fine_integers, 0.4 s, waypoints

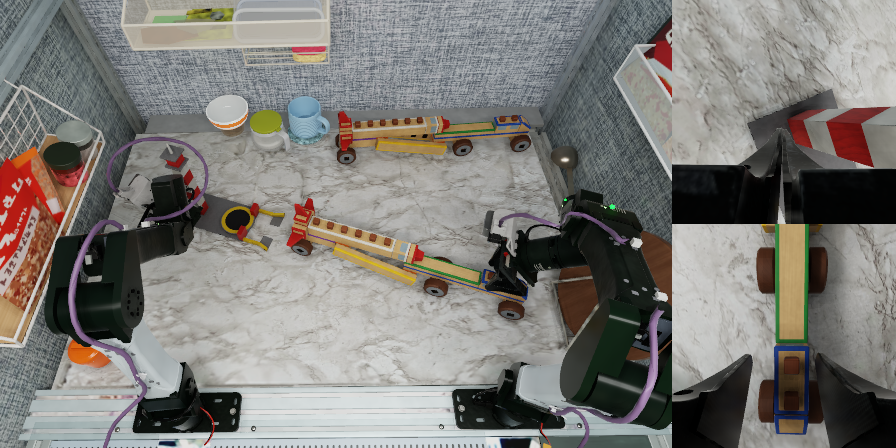R 234 -292 117, 22 67 -71, 94 -33 -2, 53. L 442 382 44, 71 41 -57, 69 -59 42, 0. Camera -117 3 859, 54 1 -84, -1 -100 -2
23350,-29156,11657,-20773,-14593,-8432,5326,44159,38184,4392,23989,14160,14473,0

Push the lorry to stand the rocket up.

24235,-28443,8925,-20890,-14636,-8630,5386,43807,38419,2624,24038,14514,14557,0
